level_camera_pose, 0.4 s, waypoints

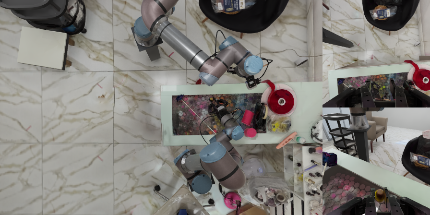R 251 1953 25, -38 67 64, 86 0 51, 21. L 332 1579 160, 0 100 0, 100 0 -7, 43. Camera 1981, -4 100 -1, 100 4 0
R563988256462567564586500551021 L583895290500600500600500493043

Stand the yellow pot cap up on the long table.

R563990256462567564586500551000 L583895290500600500600500492044
